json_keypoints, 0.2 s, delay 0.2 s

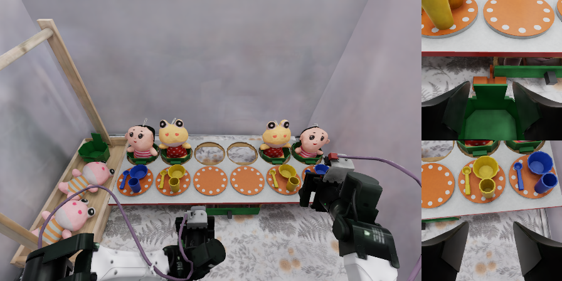R 264 -354 257, 86 -8 -50, -9 -100 0, 64. L 244 4 110, 98 2 -21, 2 -100 1, 64. Camera -68 -24 810, 70 -3 -71, -1 -100 3
{"right": {"points": [160.0, -345.1, 317.4, 267.2, -312.6, 257.4, 259.9, -395.8, 257.5]}, "left": {"points": [127.0, 1.5, 135.9, 245.1, -37.9, 110.7, 243.3, 45.7, 110.0]}}

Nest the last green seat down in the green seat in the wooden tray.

{"right": {"points": [160.0, -345.1, 317.4, 267.2, -312.4, 257.4, 259.9, -396.0, 257.5]}, "left": {"points": [127.2, 1.9, 135.1, 245.0, -36.4, 109.6, 243.7, 43.8, 109.0]}}
